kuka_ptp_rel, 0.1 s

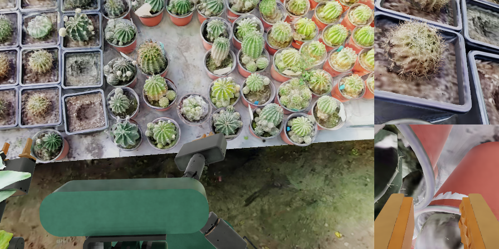R joints 138 -121 48 70 -57 -81 28, 375 -128 130, 56 -25 -79, -20 89 -42, 15. L joints -87 -98 105 -139 22 24 -23, 345 424 241, 92 -1 -38, 10 -95 28, 72. Camera 222 -56 1101, 19 -1 -98, -2 -100 0

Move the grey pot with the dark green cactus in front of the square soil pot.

R: PTP_REL {A1 0.66, A2 0.15, A3 0.38, A4 -0.73, A5 0.31, A6 0.40, A7 0.21}
R: GRIP(14.5)
